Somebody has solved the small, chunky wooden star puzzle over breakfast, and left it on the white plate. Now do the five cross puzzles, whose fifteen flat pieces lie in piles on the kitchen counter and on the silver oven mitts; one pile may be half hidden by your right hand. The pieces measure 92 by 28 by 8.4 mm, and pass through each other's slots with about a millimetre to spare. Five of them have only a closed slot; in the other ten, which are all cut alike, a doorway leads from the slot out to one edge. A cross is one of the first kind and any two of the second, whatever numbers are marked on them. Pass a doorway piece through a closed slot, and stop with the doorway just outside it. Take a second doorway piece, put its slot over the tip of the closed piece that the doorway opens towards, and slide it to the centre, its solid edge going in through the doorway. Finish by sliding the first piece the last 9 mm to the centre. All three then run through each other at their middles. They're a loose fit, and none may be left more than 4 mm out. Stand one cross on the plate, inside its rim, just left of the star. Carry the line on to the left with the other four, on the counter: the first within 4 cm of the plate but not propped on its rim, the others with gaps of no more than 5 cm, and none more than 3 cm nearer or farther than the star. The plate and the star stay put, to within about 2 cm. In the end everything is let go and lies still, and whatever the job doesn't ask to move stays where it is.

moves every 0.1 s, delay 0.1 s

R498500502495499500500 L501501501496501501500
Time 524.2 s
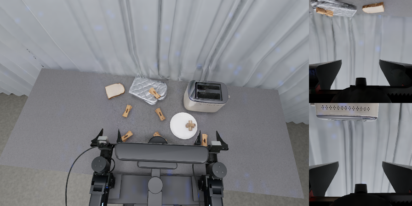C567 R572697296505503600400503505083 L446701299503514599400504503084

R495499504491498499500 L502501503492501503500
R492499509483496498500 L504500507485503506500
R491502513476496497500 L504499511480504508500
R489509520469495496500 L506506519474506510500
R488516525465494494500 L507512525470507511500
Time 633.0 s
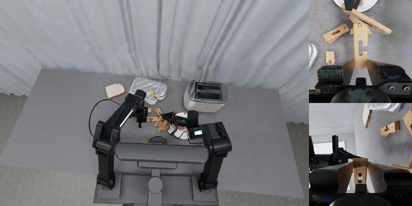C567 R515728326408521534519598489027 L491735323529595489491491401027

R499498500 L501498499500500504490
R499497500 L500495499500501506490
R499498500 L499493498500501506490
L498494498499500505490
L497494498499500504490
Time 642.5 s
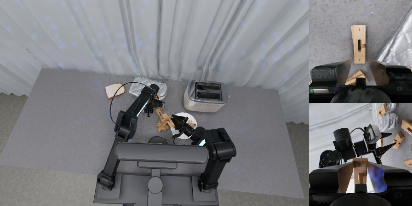C567 R529719323429510570487596474027 L494755348498600501507499600041

hold
hold
R497501503 L501505500
R494502505500499500490 L500511500
R488504508500497500490 L500514500
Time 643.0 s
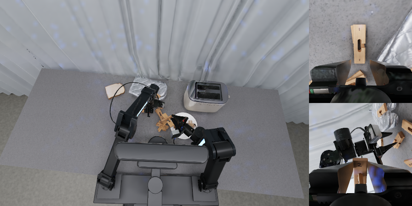C567 R528719323429509570487596474027 L494757348499600501507500600041

R484506510499496500490 L500513500
R481508511499495499490 L500508501
R480509512499495499490 L500505501
R482509510500496499490 L500502500
R484508507500497500490
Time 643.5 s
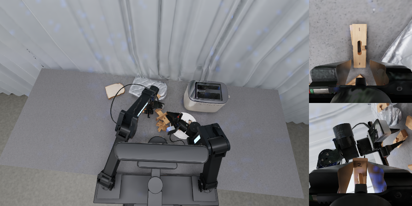C567 R521722329425509565488596473027 L494761348499600500507500600041

R488505505
R492503504
R496501502 L500500501500500500474
R498501501 L500500500500500500474
L500500500500500500486
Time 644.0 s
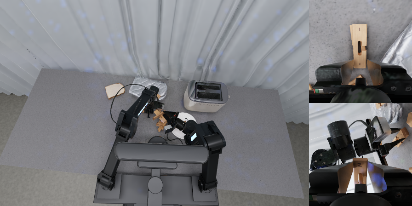C567 R517724331423509563489596473027 L494761348499600500507500600028

L500500500500500500490
L500500500500500500490
L500500500500500500490
L500497500
L500495500
L500488500
L500482500
L501468500502496497490
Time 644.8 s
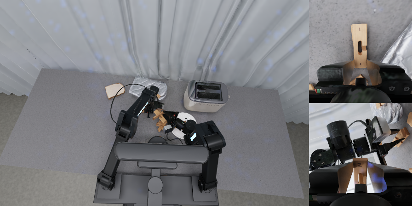C567 R516724331423509563489596473027 L494760348498600500507500600027

L503458501503493495490
L505446497507484488490
L505440492509476482490
L507437489511472476490
L508438486511470472490
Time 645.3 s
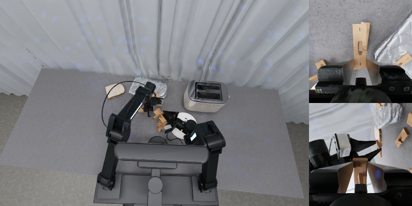C567 R516724331423509563489596473027 L495738344514599508486494599027

L508443475509472470490
L509446470508474469490
L509453466506478469490
L509458465505481470490
L514469473503485474490
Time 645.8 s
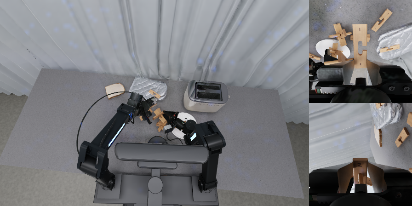C567 R516724331423509563489596473027 L496715327548583529446502584027

L520476483502488477490
L520487497502493485490
L518492507503496492490
L510494509503498497490
L503495506502498499490
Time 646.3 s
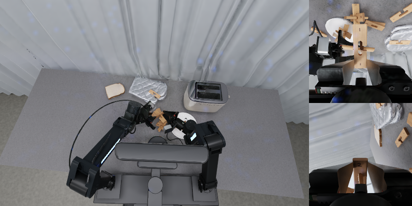C567 R516724331423509563489596473027 L503709321563569536438517577027

L501493505503499499490
L500494505
L500494505
L501494504
L501495503
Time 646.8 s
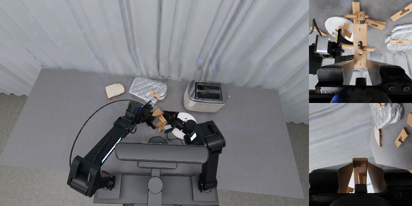C567 R516724331423509563489596473027 L504709321563569536438517577027

L500496502
L500498502
L500499501
hold
hold
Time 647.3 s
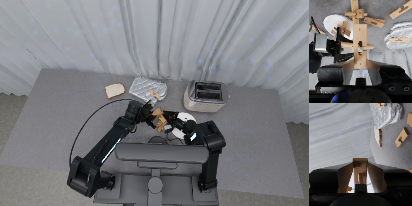C567 R516724331423509563489596473027 L504708322563568538437516576027

hold
L501502501
L503505502500500501490
L504506502
L504506502
L503504503
L502504503
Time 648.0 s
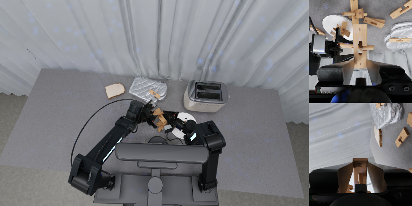C567 R516724331423509563489596473027 L505710323563568538437515576027

L500503502
L499503502
L498503502
L498503502
L498504500
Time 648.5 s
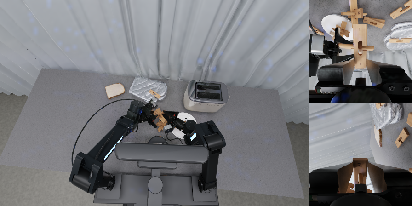C567 R516724331423509564489596473027 L505710324563568538437515576027

L498505499
L497507497501500500490
L496507496501500499490
L496506496503500497490
L496505496505500495490
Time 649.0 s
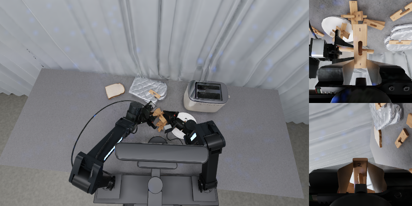C567 R516724331424509564489596473027 L505712323564567539437515577027

L496504497506499493490
L497504498507498492490
R501498500 L497503498507497491490
R501498500 L497503499507497491490
R500498501 L498503499506498492490
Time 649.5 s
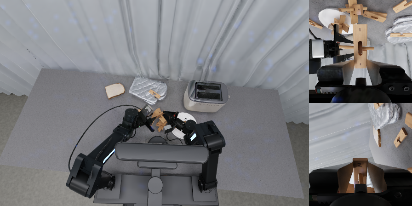C567 R516725331423510563489595472027 L504713322571552547438514577027

R500498501 L498503500505498494490
L499503499503498495490
L499504499503499495490
L500503500503499496490
L501502500503499496490
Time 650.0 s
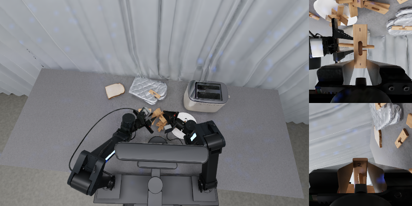C567 R517724331424509564489596473027 L504712322575539553438514577027

L501502500503499495490
L501502502504498495490
L502501502503499495490
L502500502503499496490
L501500501502499497490
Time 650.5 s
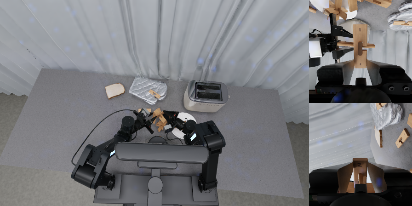C567 R516724331424509564489596473027 L505712323577530556438514577027

hold
hold
hold
hold
L503502502501502500490
